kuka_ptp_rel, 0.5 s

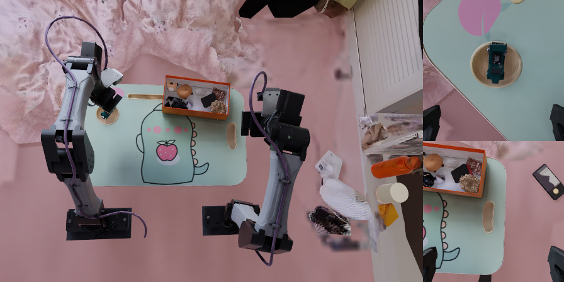R joints -12 75 90 -79 -7 -12, 277 -269 306, 46 3 -89, 3 -100 -2, 90. L joints -1 118 101 -73 0 33, 396 222 120, 0 0 -100, -56 -83 0, 90. Camera 8 -3 1164, 23 -13 -96, -3 -99 13

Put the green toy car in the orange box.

L: PTP_REL {A1 -0.08, A2 0.42, A3 -1.28, A4 1.38, A5 0.01, A6 0.08}
L: GRIP(72.1)
